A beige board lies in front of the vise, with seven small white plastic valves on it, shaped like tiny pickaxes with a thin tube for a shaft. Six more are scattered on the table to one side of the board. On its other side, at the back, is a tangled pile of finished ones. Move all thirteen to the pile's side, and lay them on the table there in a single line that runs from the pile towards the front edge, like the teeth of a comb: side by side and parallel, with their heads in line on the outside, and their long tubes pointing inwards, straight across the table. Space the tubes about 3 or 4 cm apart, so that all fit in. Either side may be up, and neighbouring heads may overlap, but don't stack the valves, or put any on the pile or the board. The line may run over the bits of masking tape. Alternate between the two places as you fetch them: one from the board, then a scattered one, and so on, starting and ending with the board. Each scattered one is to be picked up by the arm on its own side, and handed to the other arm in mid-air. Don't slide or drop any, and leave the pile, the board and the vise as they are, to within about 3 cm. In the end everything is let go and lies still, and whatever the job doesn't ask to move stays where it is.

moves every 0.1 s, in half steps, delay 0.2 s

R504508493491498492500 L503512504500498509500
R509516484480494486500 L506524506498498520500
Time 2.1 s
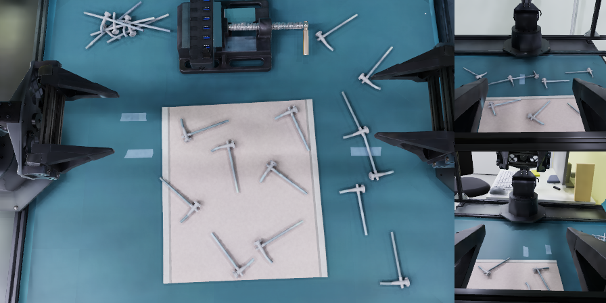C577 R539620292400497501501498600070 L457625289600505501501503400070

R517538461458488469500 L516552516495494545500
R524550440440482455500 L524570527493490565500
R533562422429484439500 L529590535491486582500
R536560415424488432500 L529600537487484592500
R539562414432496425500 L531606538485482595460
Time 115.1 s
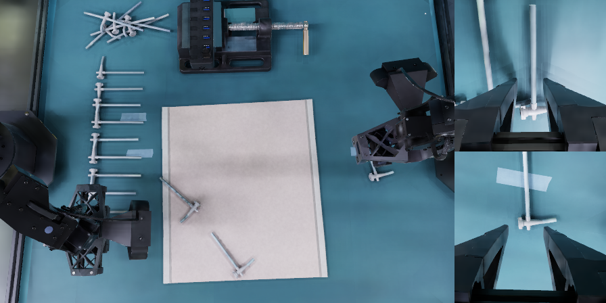C577 R562679289502600500599498516029 L432696255497600502498502400020

L505482496498498499500
L506466497498496499500
L524440502498466499500
L541422509497436496500
L556428518497406496500
L566440521499392497500
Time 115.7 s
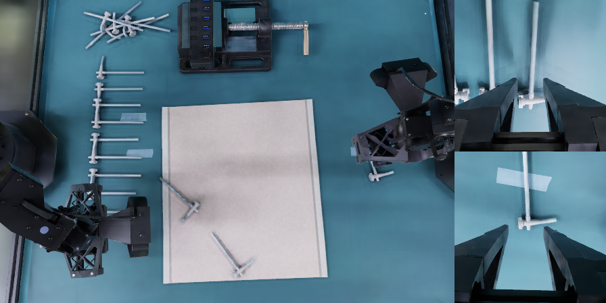C577 R562679289502600500599499516029 L434689256496600502516503401020

L571456524499386497500
L573468525499386497500
L572480527499386497510
L572486527501386498510
L574492528500386500505
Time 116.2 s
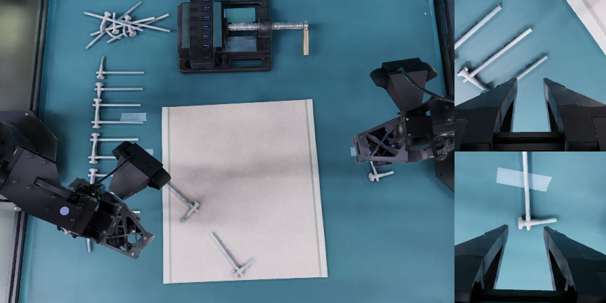C577 R562679289502600500599499516029 L447681260497600500587503451024

L575494531501386498500
L575496531499386497500
L573498530499388497500
L563498526498402499500
L555498524500416500500
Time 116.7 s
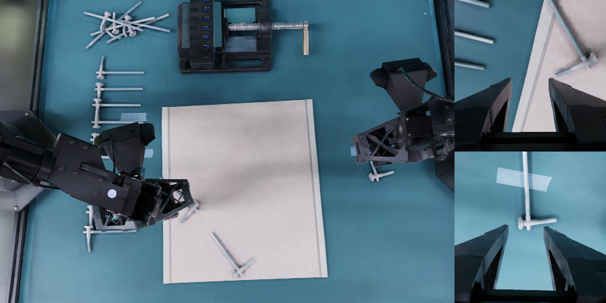C577 R562679289502600500599499516029 L461681264498600500591502540029

L540496518501442498500
L529496514501462498500
L517494510499482497500
L512492507498492499500
L509490508
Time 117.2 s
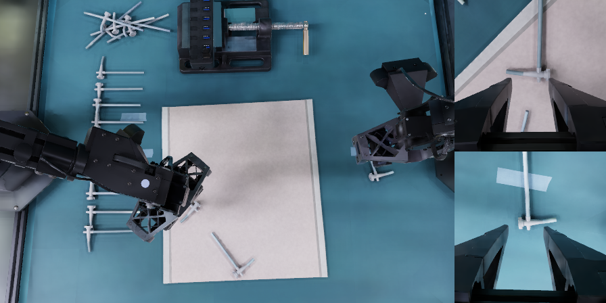C577 R562679289502600500599499516029 L468682266498600500567502574029

L508490507
L506490506
L504492505
L504492505
L505494503
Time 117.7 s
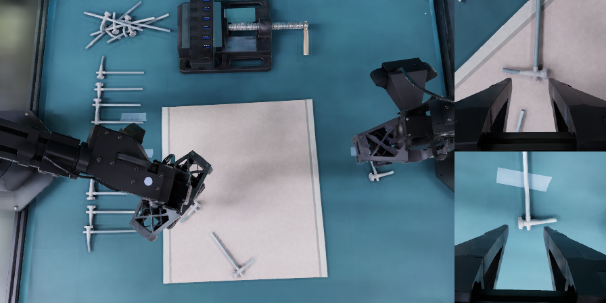C577 R562679289502600500599499516029 L469682267497600499566502575029

L503494502
L500496500
L501496498
hold
L498510503501502498500
L494522506501504498500
L490546510
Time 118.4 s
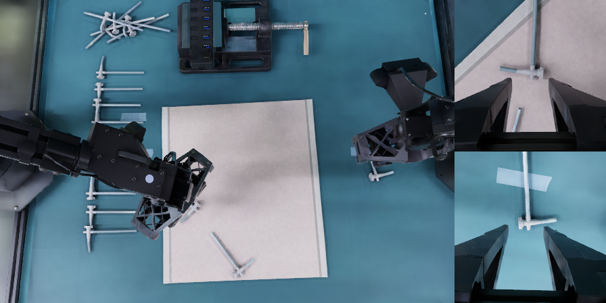C577 R562679289502600500599499516029 L470682267498600499565502576029

L485566514501506503500
L486570513502506505500
L486562508502504505500
L485550506
L486540504
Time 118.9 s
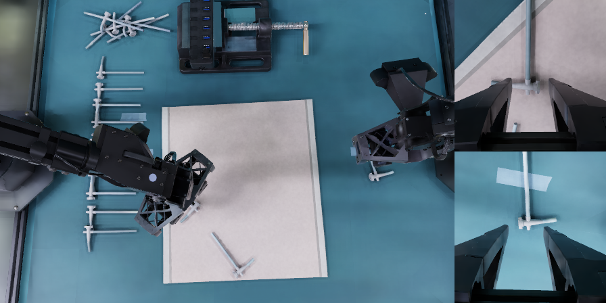C577 R562679289502600500599499516029 L470691269500600499567501575029

L488530505
L486526504
L486522504
L485520503502502505500
L485518506
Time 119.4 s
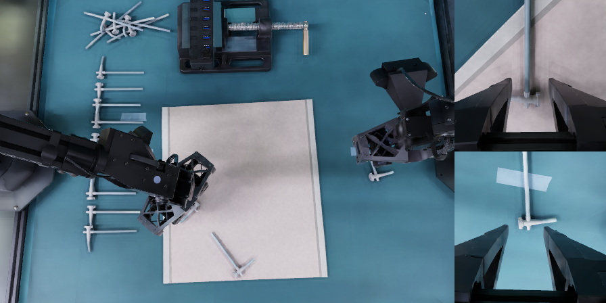C577 R562679289502600500599499516029 L470694269501600499567500574029

L485518503502502505500
L486516504
L486516504
L490512501
L495506502
L496504500
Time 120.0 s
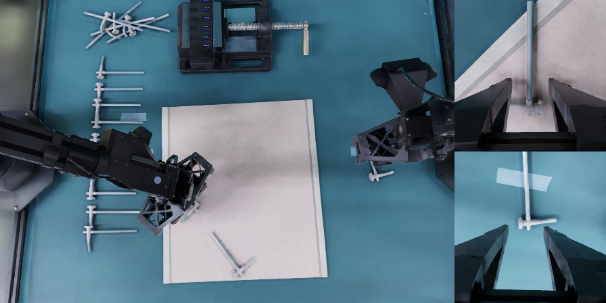C577 R562679289502600500599499516029 L469696269499600499567501574029

hold
hold
hold
L500500500500500500470
L500500500500500500470
L502500501500500500484
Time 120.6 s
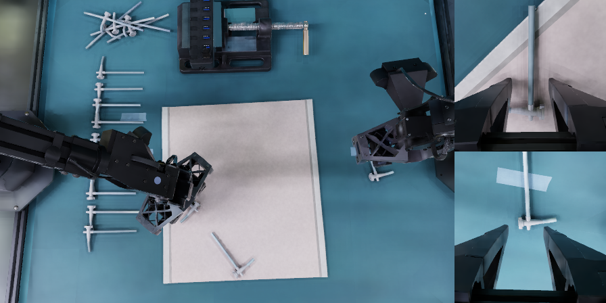C577 R562679289502600500599499516029 L468696269498600499567502574023

hold
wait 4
R499508506
R497518514
R493542528500498500500 L497484501500502500498
R495564536500496500500 L497468498500504500498
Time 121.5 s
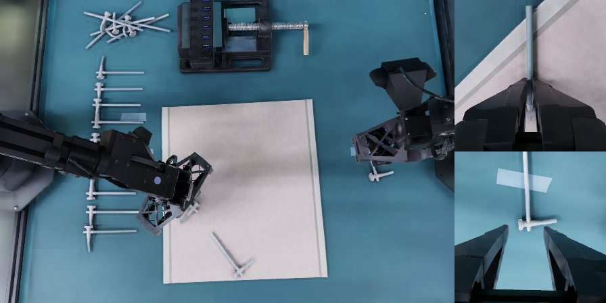C577 R561680290501600500599499516029 L468696269498600499567502574002

R500570532 L485432487500530500498
R503566523 L475400475498556495498
R505552512 L463402461497586494498
R508542507 L449422448498606495498
R508530502 L435450445499616497498
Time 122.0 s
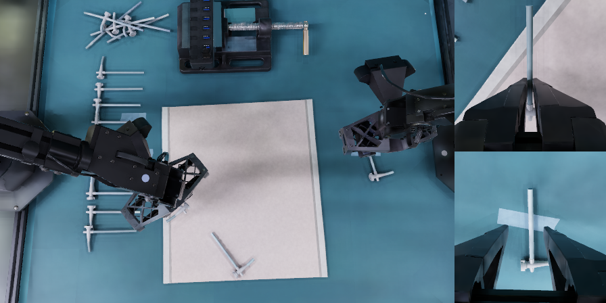C577 R559693296501600500598499518029 L463685268497600500587503549002

R510524499 L432468446499618497498
R510514499 L432478446499618497498
R510510499 L433486448499616497498
R510508499 L432492450498618499498
R510508499 L433494451498618499498
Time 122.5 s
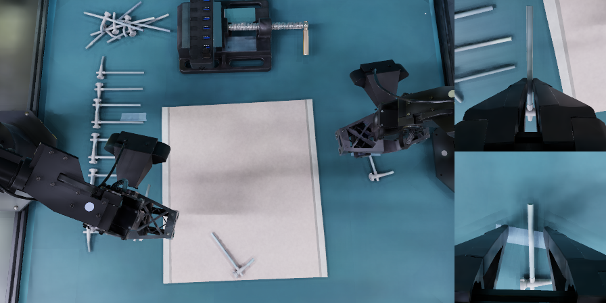C577 R559697297500600500598500518029 L450679258496600501591504458002

R510506499 L436498450498616499498
R510506499 L436500450497616496498
R513506498 L444508457497600496498
R510506499 L454512463497584496498
R508504498 L473530475499554497498
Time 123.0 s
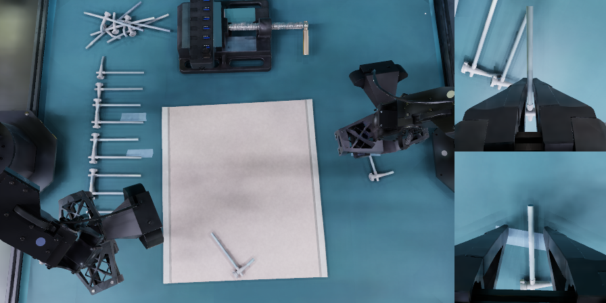C577 R560697297501600500598499518029 L437680249496600502522503403002

R504502497 L486548485499528497498
R503502499501498498471 L494562494498510499498
R505502498501498498471 L496564495
R504502500501498498484 L497552494
R505502498 L497540496
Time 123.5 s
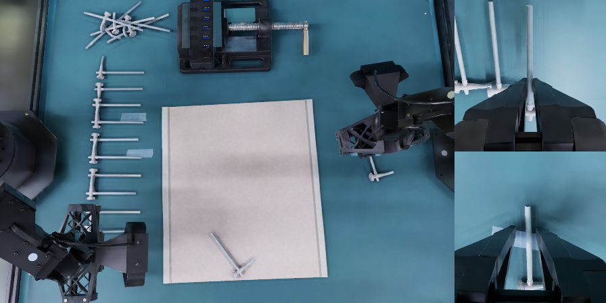C577 R560697297501600500598500518003 L434690246497600502498502400002

R505502498 L497526496
R505502498 L497518496
R505502498 L497508496
R505502498 L497506496
R505502498 L497504498
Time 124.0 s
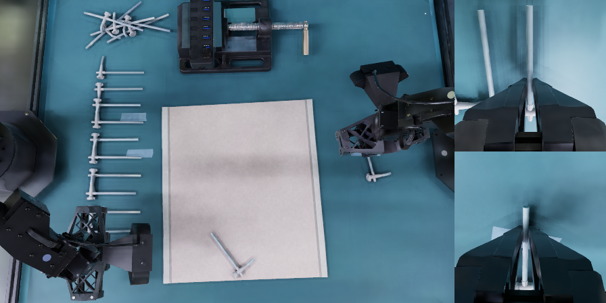C577 R560697297501600500598500518003 L434695246497600502498502400002

R505502498 L497504498
R505502498 L497504496
R505502498 L497504498
L497502498
R505502498 L497500496
R505502498
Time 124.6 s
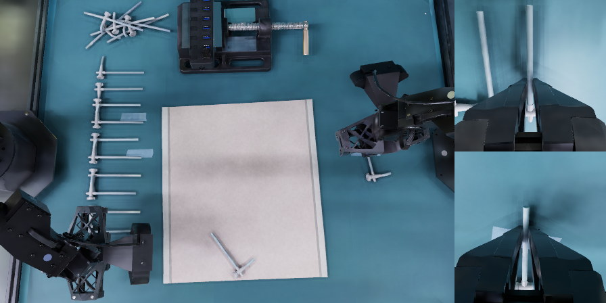C577 R560697297501600500598499518003 L434695246497600502498501400002

R505502498
hold
R505502498
R505502498
R505502498
R505502498
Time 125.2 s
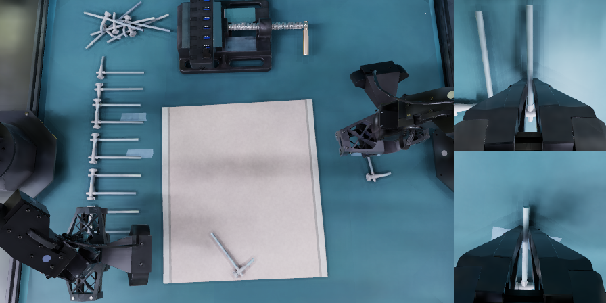C577 R560697297501600500598499518003 L433696246497600502498501400002

R505502498
hold
R505502498
R505502498
R505502498
R505502498
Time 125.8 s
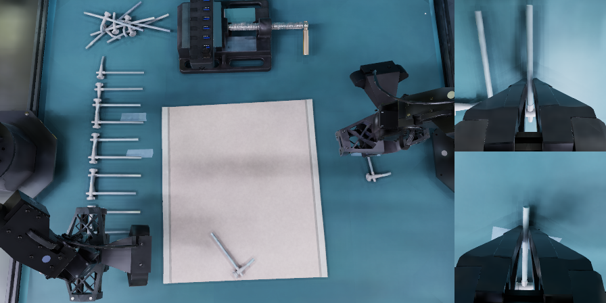C577 R560697297501600500598499518003 L433696245497600501498501400002

R503486499 L502500501500500500519
R503472499 L502500501500500500519
R490432497501492510499 L502486501501500498513
R472398496502486522499 L502472501
R443376495504468541499 L512434511492500489500
R424370492508454555499 L525402516484498480500
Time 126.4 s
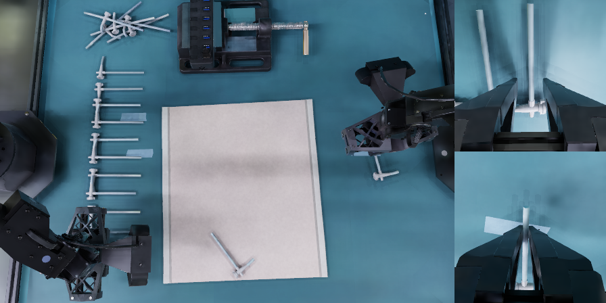C577 R561689297499600500598501521003 L433695246496600503497503400019

R406382488516442569499 L547392543474496456500
R398394486522438579499 L559398563467494440500
R389410485530438586499 L571418581470494423500
R393424486537440585499 L576436589476492413500
R394438484546446586499 L578452590486490407510
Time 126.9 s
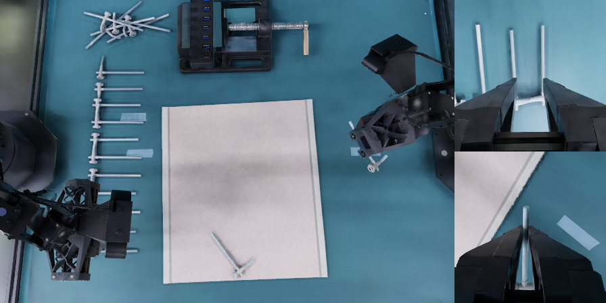C577 R542667296451587503569537562003 L442675255530594484497485401019

R394442484549452588499 L580460591493488402510
R392446480555456586499 L579466588503488405506
R428462485538474556499 L552476559507492435500
R427462491535484556499 L549478555507488442500
R449472492522490538499 L536486541506490457500
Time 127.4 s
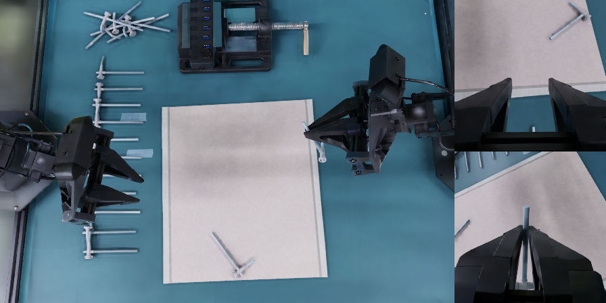C577 R522657293412547502520533592003 L458667273580557484492484402029

R428466489533490548499 L550484554512486450500
R446470490523494536499 L543486542512490459500
R420456487532492550499 L551484552514486451500
R439460491521494537499 L540486543511488460500
R429458492519496536499 L552482543513488461500
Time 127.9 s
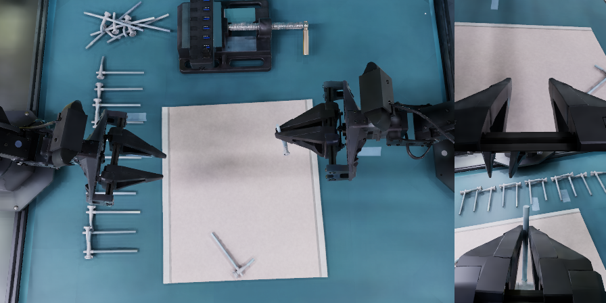C577 R510653292402520502505514599003 L467664282596526493495494400029

R416462494518498533499 L567478540515490460500
R423464493514500528499 L560482532510492469500
R443466495505500519499 L546486521506494481500
R468472496500500512499 L526490508503498490500
R482474495501500510499 L513490505503498495500
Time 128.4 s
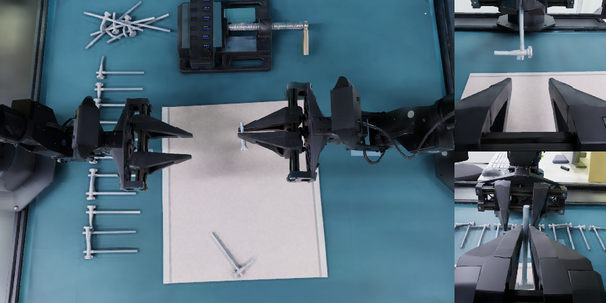C577 R495650291400500501501500600003 L479661290600501501501503400029

R489474496501500507499 L506492506
R491474495500498509499 L504492505
R491474495500498509499 L504492505
R491472495500500509499 L504492505
R493478496 L503494504
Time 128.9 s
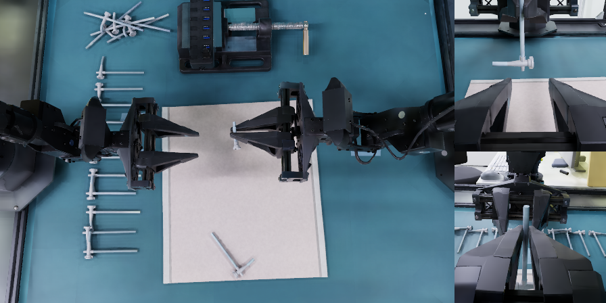C577 R494649291400499501501499600003 L481661290600500501501504400029

R496486495 L503496504
R499488497 L501496503
R500492500
R500494500
R500494500
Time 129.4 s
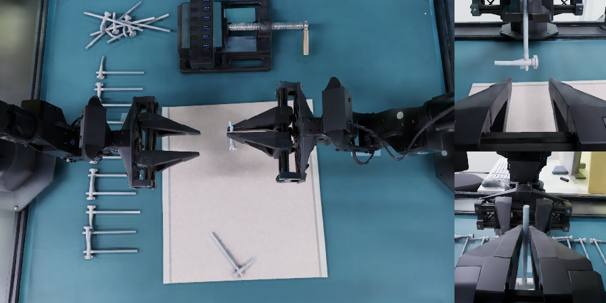C577 R493647290400497501501500600003 L481660290600499502502504400029

R500496500
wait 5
L512490502
L526482503
L545472505
L562468505
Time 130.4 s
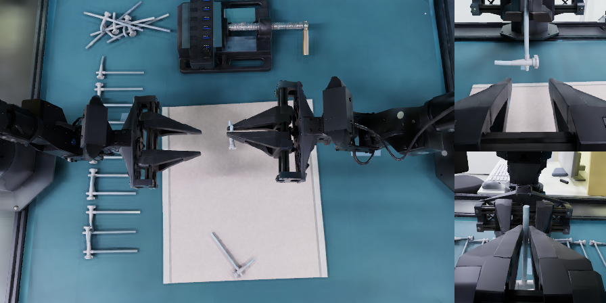C577 R493647290400496501501500600003 L483659291600499502502504400029

L560474504
L550482501
L535492499
L525502500
L514506499
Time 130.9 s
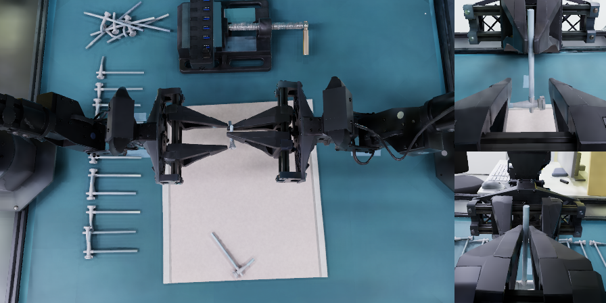C577 R493647290400496501501500600003 L494654292600498503503505400029

L508506498
L504504497
L503504499
L503506499497502501470
L503506499497502501470
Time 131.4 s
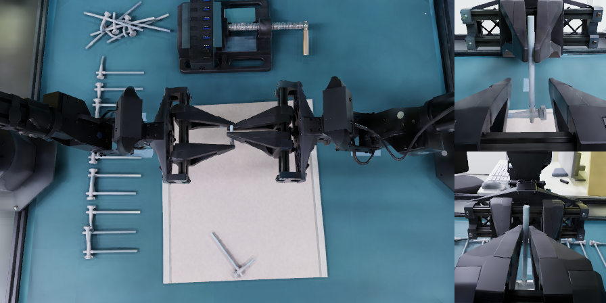C577 R493647290400496501501500600003 L496654292600498502503505400029

L502504501497500501484
L500500500
hold
hold
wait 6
R500500500500500500520
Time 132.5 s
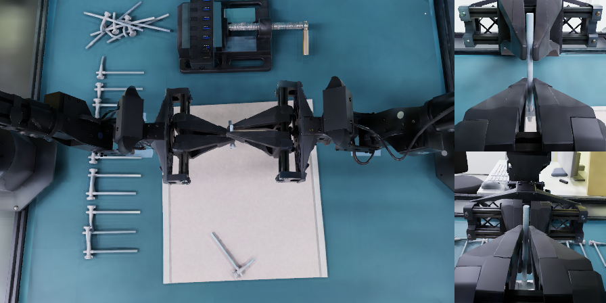C577 R493647291400496501501500600003 L496654292600499502502504400002

R500500500500500500520
R500498500500500500513
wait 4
R515500502 L486500497499502502499
R527502501499500497500 L469502494
R566506501500498488500 L431510472490506522499
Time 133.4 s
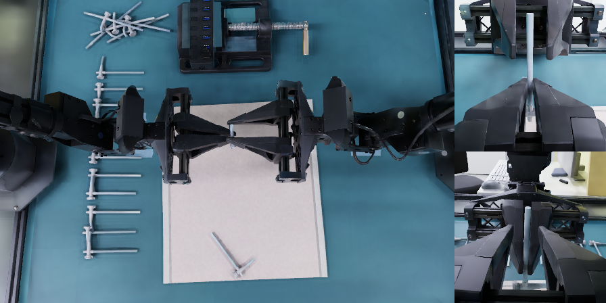C577 R493646291400496501501500600021 L496654292600499502502503400002

R600512501498498478500 L402518449482510540499
R630516502498498467500 L386526422477518561499
R644520505499498458500 L381536405474520575499
R650524507500500452510 L383544397478520584499
R652528508500502447510 L384546393481520590499
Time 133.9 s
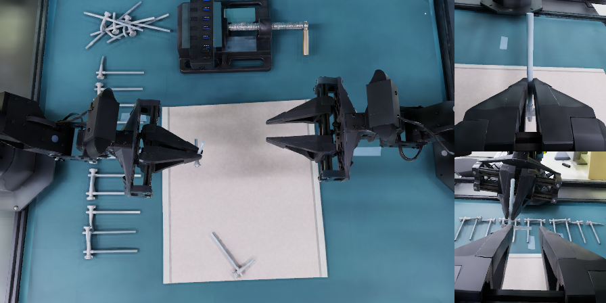C577 R514644290401510499499500600021 L478657281595529492496488401002

R651532509501502445505 L389544391489518593499
R649536508502502444500 L395536393496516592499
R628534505502502448500 L399534397512516589499
R608534504501502453500 L402536397518516586499
R573528500502500464500 L403542399527514582499
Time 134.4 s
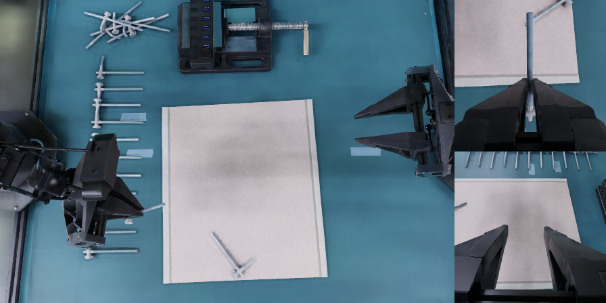C577 R546645291410543501500499600030 L454667257553582479498476403002

R546516500502500476500 L404546402535514577499
R519508499501500487500 L419552420536510559499
R504504500499500493500 L435556436532508545499
R496502500 L462570465520506525499
R495504502 L483582486510504510499
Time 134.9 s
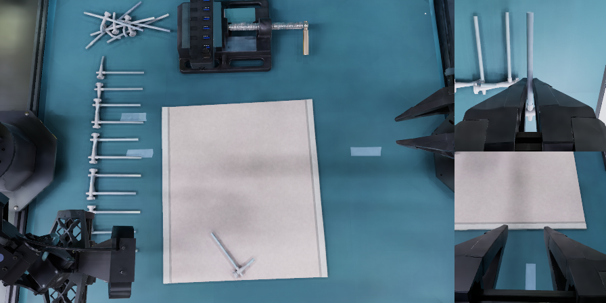C577 R557649291417556501500499600030 L437676239506600495499495400002

R494502503 L495578497
R494502503 L493574505
R494506503 L491558508
R496506503 L488544509
L489532508
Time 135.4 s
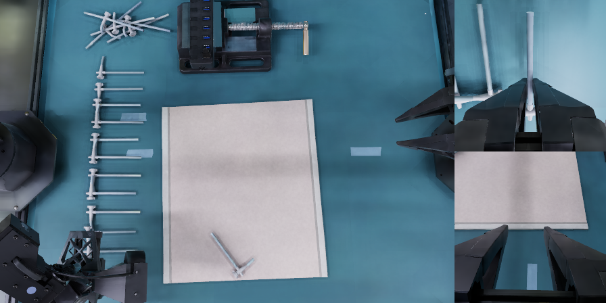C577 R556649291418557500500499600030 L435692235500600500498500400002

L489524508
L488516509
L488510509
L488508509
L488506509
